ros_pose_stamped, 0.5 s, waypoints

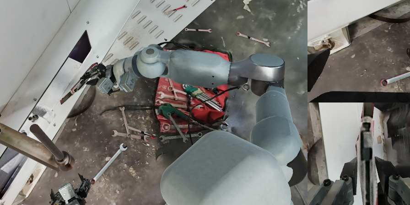R 639 -62 338, 59 58 -56, 59 16 79, 26. L 419 210 242, 80 -12 -59, -15 -99 -1, 101. Camera 28 140 1587, 28 -25 -93, -66 -75 0
right_pose: {position: {x: 0.6388, y: -0.0619, z: 0.3380}, orientation: {x: 0.462, y: 0.754, z: 0.453, w: 0.113}}
right_gripper: {position: 0.0262}
left_pose: {position: {x: 0.4188, y: 0.2105, z: 0.2419}, orientation: {x: 0.889, y: -0.070, z: 0.452, w: 0.031}}
left_gripper: {position: 0.1014}

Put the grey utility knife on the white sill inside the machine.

right_pose: {position: {x: 0.6712, y: -0.0432, z: 0.3304}, orientation: {x: 0.461, y: 0.754, z: 0.454, w: 0.112}}
right_gripper: {position: 0.0000}
